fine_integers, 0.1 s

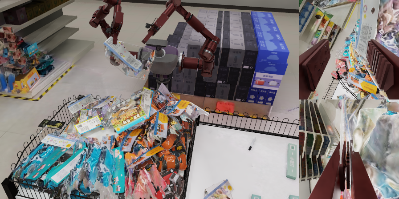R 581 -152 802, 84 19 -51, -39 -46 -80, 1. L 540 18 818, 70 -45 -55, -71 -42 -56, 40. Camera 1900 389 1377, -80 -20 -56, -25 97 0
58069,-15213,80174,-20148,10737,-9784,69,53950,1754,81834,-21367,16465,-14435,4043

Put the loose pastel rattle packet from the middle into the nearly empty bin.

57298,-13440,81388,-20128,10635,-10018,0,53294,-398,82794,-21316,16619,-14487,3939
